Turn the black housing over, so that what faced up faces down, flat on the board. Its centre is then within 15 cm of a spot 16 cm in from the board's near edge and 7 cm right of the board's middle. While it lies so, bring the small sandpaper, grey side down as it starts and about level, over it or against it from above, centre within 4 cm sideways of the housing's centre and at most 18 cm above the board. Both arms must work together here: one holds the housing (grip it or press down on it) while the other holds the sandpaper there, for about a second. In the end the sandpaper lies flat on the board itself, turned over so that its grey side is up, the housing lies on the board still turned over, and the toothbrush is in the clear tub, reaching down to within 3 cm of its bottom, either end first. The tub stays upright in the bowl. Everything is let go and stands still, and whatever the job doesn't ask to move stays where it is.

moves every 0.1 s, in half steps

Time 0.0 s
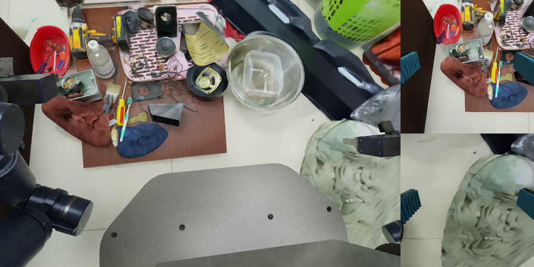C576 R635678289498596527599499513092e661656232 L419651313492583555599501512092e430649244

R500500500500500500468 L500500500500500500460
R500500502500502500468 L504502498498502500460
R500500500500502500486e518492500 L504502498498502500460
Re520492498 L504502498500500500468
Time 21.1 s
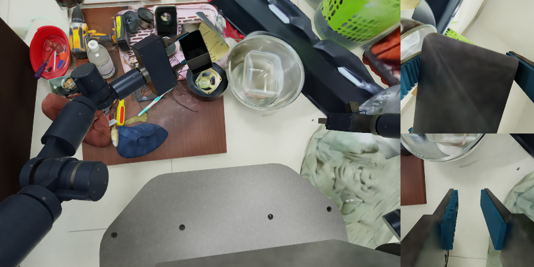C576 R606680305475592530597525502021e659654242 L511685361576510564467420551073e440637256

R348496564497514542500e469494547
R343490559495516542500e467490549
R341484555491518543500e464486552
R348480552489518543500e464484550
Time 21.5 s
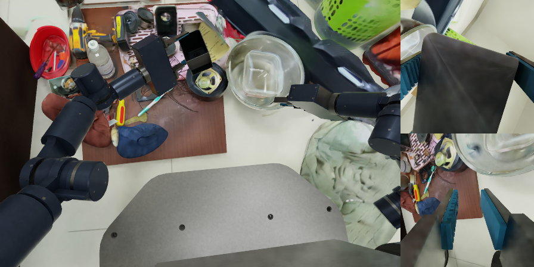C576 R571678317451581531582555487021e652651253 L511685361576510564467420551073e440637256

R356476547488518541500e465482548
R367472542486518539500e465480546
R383472540484516536500e467480543
R400472535485514531500e470480537
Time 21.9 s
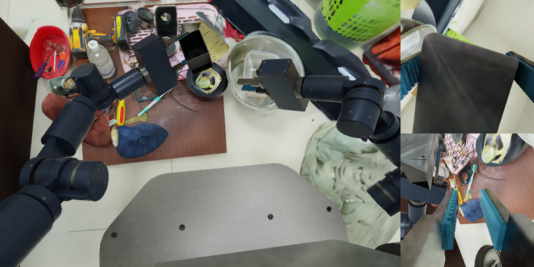C576 R544673326433568530560573469021e645647262 L511685361576510564467420551073e440637256

R418474531487514527500e474480531
R435478525489512523500e481484524
R456482519492508515500e486488519
R475488511497504508500e491492511
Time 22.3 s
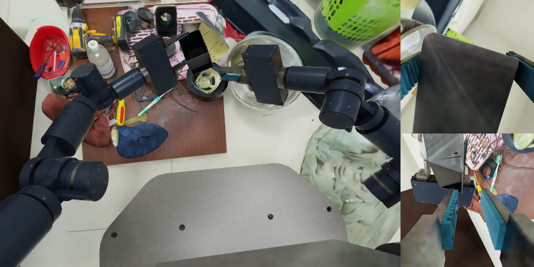C576 R531669331426560531546578459021e641644267 L511685361576510564467420551073e440637256

R492496503e496498504
hold
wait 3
R481514506e485496508
R444542520498500500500e455486521
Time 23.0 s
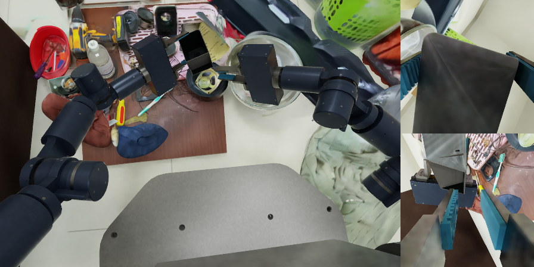C576 R527672333426560531546578458021e639643268 L511685361576510564467420551073e440637256

R422558532498500498500e434478529
R439542526e445480522
R475514511e477490510
R496502502
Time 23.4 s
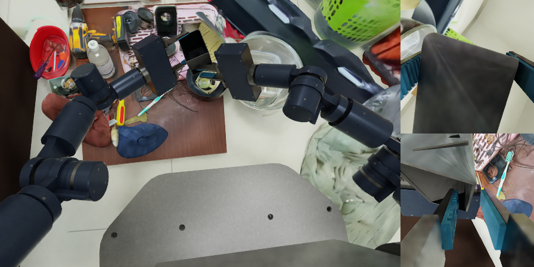C576 R517678337426560531546578458021e630640272 L511685361576510564467420551073e440637256

hold
hold
hold
R500500500500500498478
R500500500500500498478
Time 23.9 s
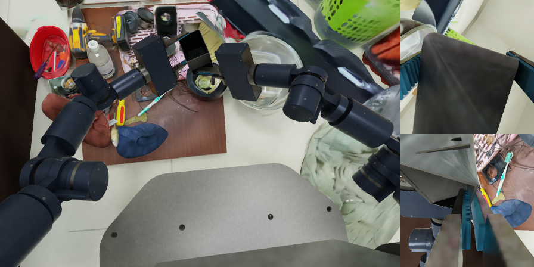C576 R517678337427561531546578457003e630640272 L511685361576510564468420551073e440637256

hold
hold
hold
hold
L500500500500500500520
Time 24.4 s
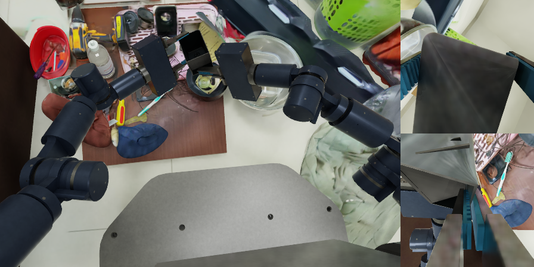C576 R517678337427561531547578458003e630640272 L511685361576510564467420551076e440637256

L500500500500500500520
L500500500500500500513
Le501510492
Le501510492
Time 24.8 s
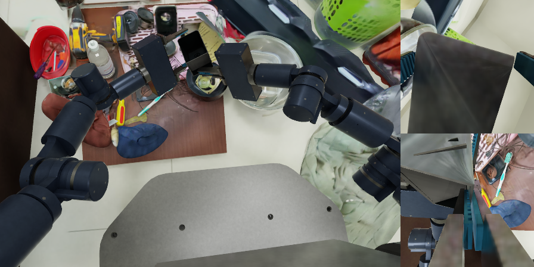C576 R517679337427561531547578458002e630640272 L511685361576510564467420551093e440637256

Le503510492
Le503510492
Le501510492
Le501510492
Le503510492
Le503510492
Le501510492
Le501510492
Le503510492
Le503510492
Le501510492
Le501510492
Le503510492
Le503508492
Le501510492
Le501510492
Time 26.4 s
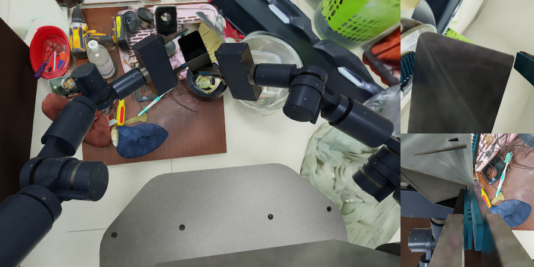C576 R517679337427561531547578458002e630640272 L511685361576510564467420551093e440637256

Le503508492
Le503510492
Le501510492
Le501510492
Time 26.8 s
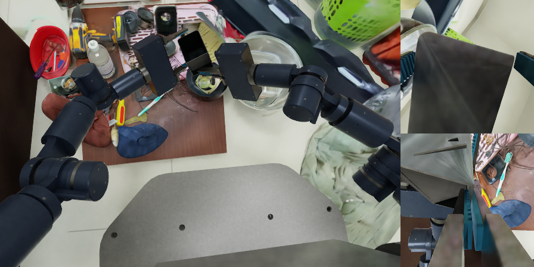C576 R517679337427561531547578458002e630640272 L511685361576510564467420551093e440637256

Le503508492
Le503508492
Le501508492
Le501510492
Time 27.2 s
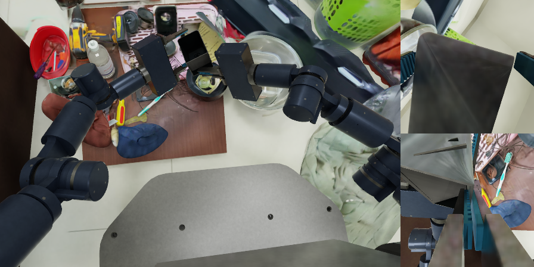C576 R517679337427561531547578458002e630640272 L511685361576510564467420551093e439637256

L486512500503502508500e492506495
L447542504512506534500e473512493
L405568508522510561500e451522485
L383578507528514573500e436528477
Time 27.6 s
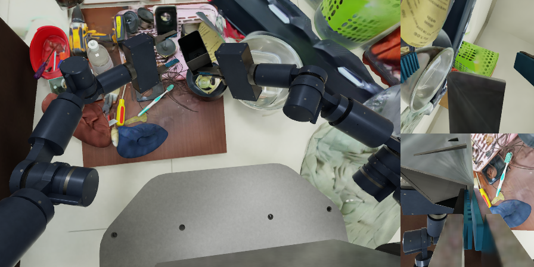C576 R517679337427561531547578458002e630640272 L497694362574526561498409542093e433639255

L383574499530518574500e435516485
L403548502525516563500e445514484
L442528500516510540500e465510486
L480514496506504515500e487504495
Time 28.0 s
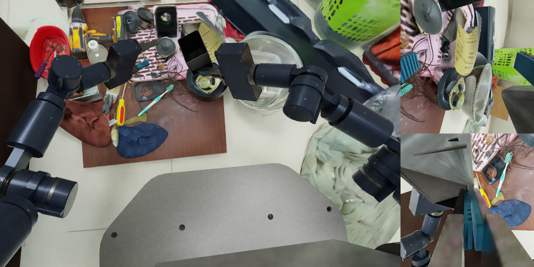C576 R517679337427561531547578458002e630640272 L480703363566544560537410525093e423642252

L496502498
hold
hold
hold
R500508500504498496498e500500500
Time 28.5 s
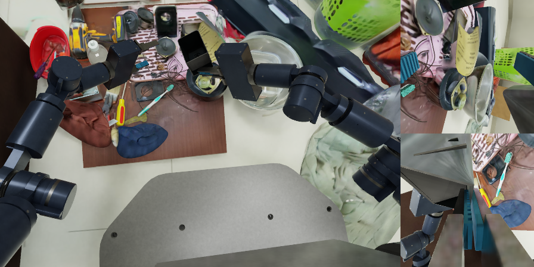C576 R517679337427561531548578458002e630640272 L480703362566544561537411525093e422642251

R502530502517490488498e500500500
R504558504535480478498e500498500
R504580500548472469498e502498500
R507594491556460464498e500498500
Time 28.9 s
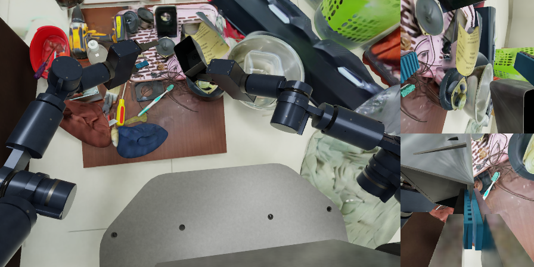C576 R517692337433564537567574492002e630640272 L480703362566544561537411525093e422642251

R509606477561448458498e500500500
R510614463561440456498e498500500
R514616445559432456498e498502498
R521616432553430459498e500504496
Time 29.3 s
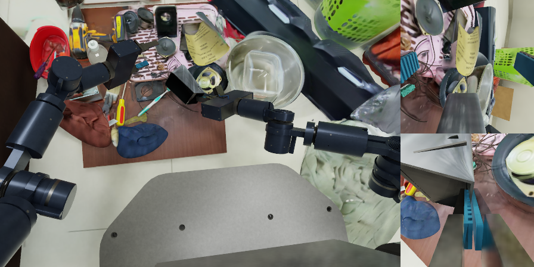C576 R520717327437568536573538556002e629640272 L480703362566544561537411525093e422642251

R528610425544432465498e500506496
R530596427533440469498e500506496
R529576441525454477498e498504496
R520544464513472487498e500502498
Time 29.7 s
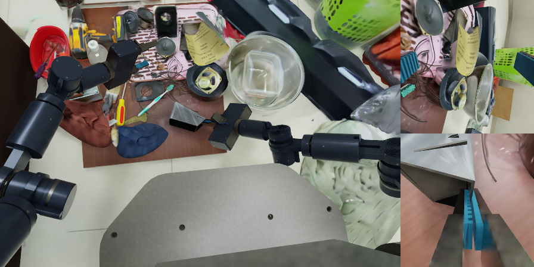C576 R526736313438574527548508587002e629641271 L480703362566544561537411525093e422642251

R507516487504490496498e500500500
hold
hold
hold
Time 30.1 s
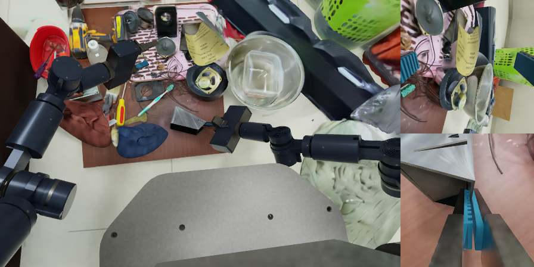C576 R527738312438574527547507588002e630641271 L480703362566544561537411525093e422642251

hold
R500502500500500500507 L500500500500500500495
R500504500 L500500500500500500495
R500504500 L500500500500500500493
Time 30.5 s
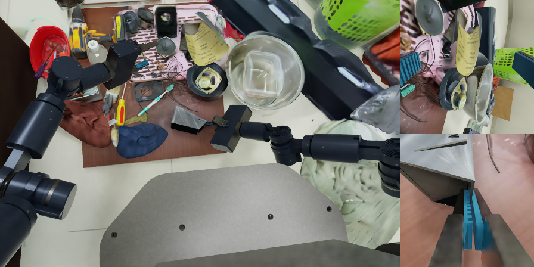C576 R527738313438574527547507588002e630641271 L480703362566544561537411525087e422642251

R500504500 L500500500500500500493
R500504500 L500500500500500500493
R500506500 L500500500500500500493
R500506498 L500500500500500500493
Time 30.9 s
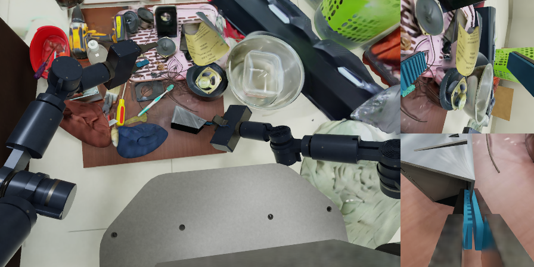C576 R527738313438574527547507588002e629642271 L480703362566544561537411525078e422642251

R500506498 L500500500500500500493
R500504500 L500500500500500500493
R500500500 L500500500500500500493
R500500500 L500500500500500500493
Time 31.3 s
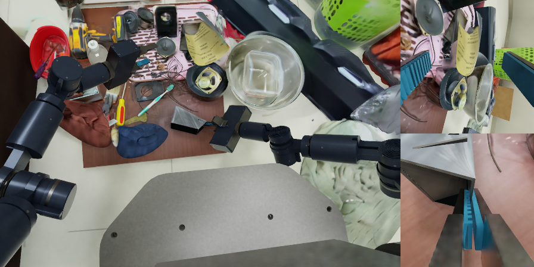C576 R527739313438574527547507588002e629642271 L480703362566544561537411525068e422642251

R502508500 L500500500500500500493
L500500500500500500493
L500500500500500500493
L500500500500500500493
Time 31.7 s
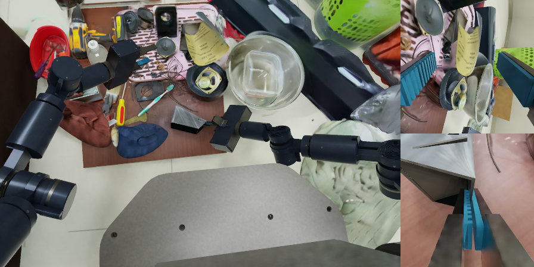C576 R527739313438574527547507588002e629642270 L480703362566544561537411525058e422642251

L500500500500500500493
L500500500500500500493
L500500500500500500493
L500500500500500500493
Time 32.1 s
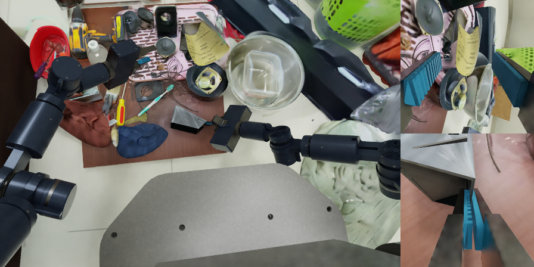C576 R527739313438574527547507588002e629642270 L480703362566544561537411525048e422642251

L500500500500500500493
L500500500500500500493
L500500500500500500493
L500500500500500500493
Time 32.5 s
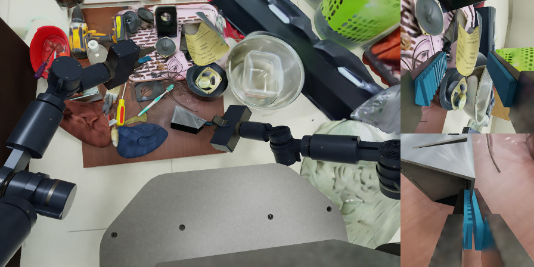C576 R527739313438574527547507588002e629642270 L480703362566544561537411525038e422642251

L500500500500500500493
L500500500500500500493
L500500500500500500493
L500500500500500500495
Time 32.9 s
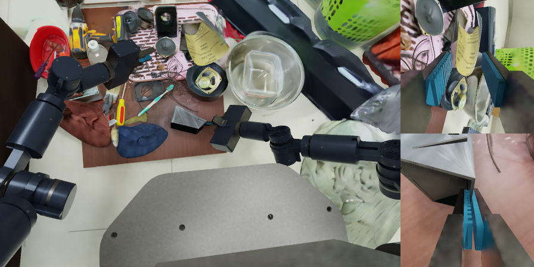C576 R527739313438574527547507588002e629642270 L480703362566544561537411525029e422642251

hold
hold
hold
L503506494502504504500e500500500
L508520479506516519500e496502500
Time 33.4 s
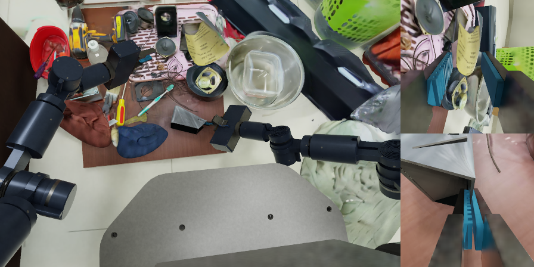C576 R527739313438574527547507588002e629642270 L481704361566546559541412523028e422642251

L510540461510530535500e492502497
L510558445515542548500e490502497
L505570432518550558500e489504495
L496576425519558564500e487506493
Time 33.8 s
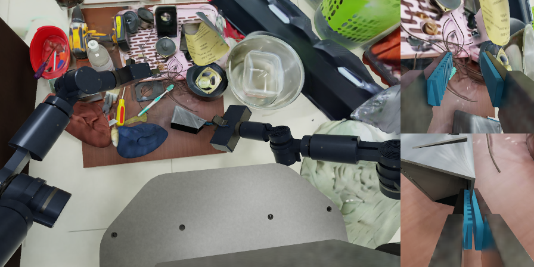C576 R527739313438574527547507588002e629642270 L482717349562565544575434493028e420643251

L486578424521562567500e489504495
L479570429523564565500e489506495
L475562437522562561500e491506493
L475550449520556554500e492504495
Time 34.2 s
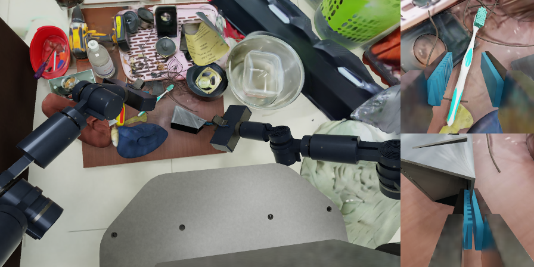C576 R527739313438574527547507588002e629642270 L478731334542585532582479447028e418644250

L480536462517548544500e492504495
L485524472513536532500e496504496
L492514485508520519500e496504496
L497504494503508506500e498502498
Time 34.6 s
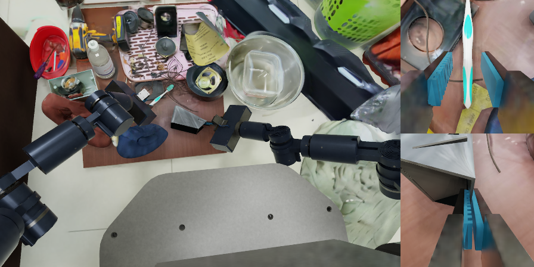C576 R527739313438574527547507588002e629642270 L476736329531590531570500428028e417644249

hold
hold
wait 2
L502514502e508502501
L502538502e524502505
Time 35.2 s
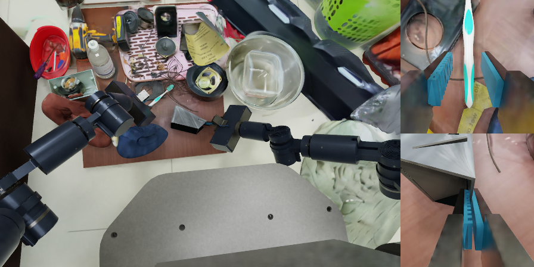C576 R527739313438574527547507588002e629642270 L475739329531590530569501428028e418645249

L504540500e524502505
L504518500e512502501
hold
hold
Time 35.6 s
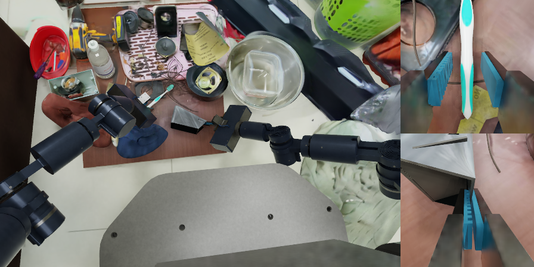C576 R527739313438574527547507588002e629642270 L476743329531590530569500428028e421645249

hold
hold
R502500500500500500540 L500500500500500500473
R502500498500500500540 L500502500500500500473
R498498500500500500536 L500502500500500500490
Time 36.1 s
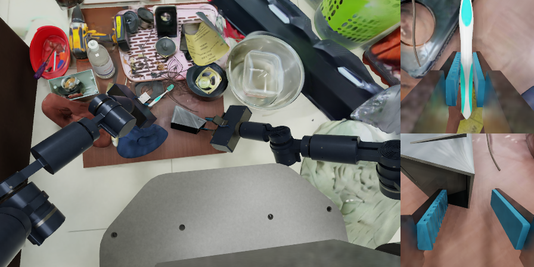C576 R527739313438574527547507588047e629642270 L476743329531590530569500428011e421645249

R500500500500500500515 L500500500500500500490e507508493
L500500500500500500490e507508493
hold
hold
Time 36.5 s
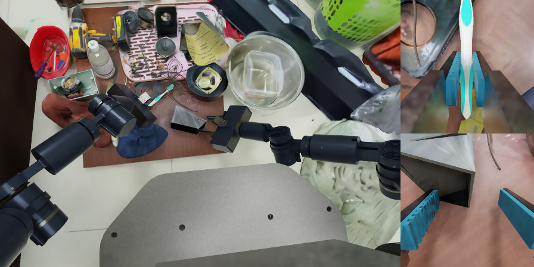C576 R527739313438574527547507588056e629642270 L476743329531590530569501428011e422646249

hold
hold
hold
hold
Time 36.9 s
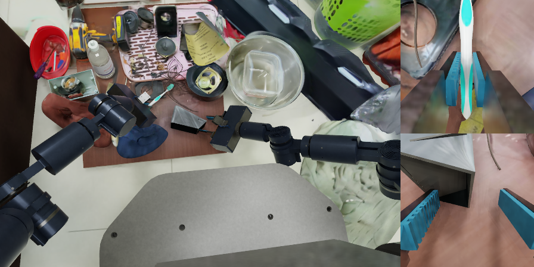C576 R527739313438574527547507588056e629642270 L476743329531590531569500428011e422646248

hold
L502486502502500498490e490502495
L507450511507500493490e469502491
L507428511509500491490e453500487
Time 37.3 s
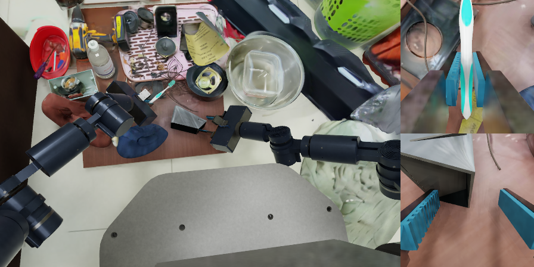C576 R527739313438574527547507588056e629642270 L478735331535588534569500428011e418646247

L504442504507500493490e463498490
L498478500e485500494
hold
hold
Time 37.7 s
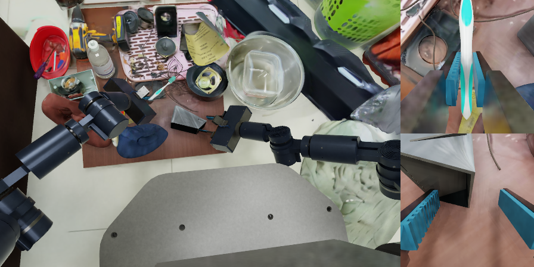C576 R527739313438574527547507588056e629642270 L478730331537586535569500428011e416646246

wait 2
L550474523507500493490e521498510
L656410565521500472490e567494527
L728352585531500457490e599488535
L684368562524502464490e582486527
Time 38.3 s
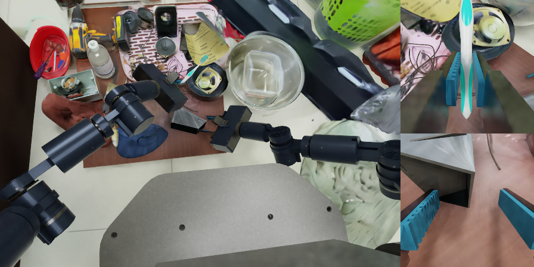C576 R527739313438574527547507588056e629642270 L510710343553570547569496428011e427645250

L578440525510502485490e535492512
L514488503
hold
hold
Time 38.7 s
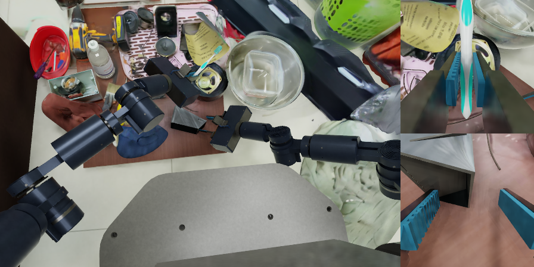C576 R527739313438574527547507588056e631642270 L516705345556567549568496427011e431644252

hold
R504488496495500506500e518498502
R513448487487496523500e564492507
R528394487481494542500e612484504
R540346498484494551500e633476496
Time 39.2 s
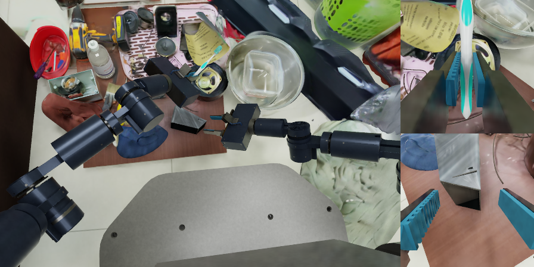C576 R531722310422560517540526588056e644640271 L516705345556567549568495427011e431644252

R546334507493496548500e622470489
R535380508501496532500e580476489
R517454506499500512500e531490495
R504492500
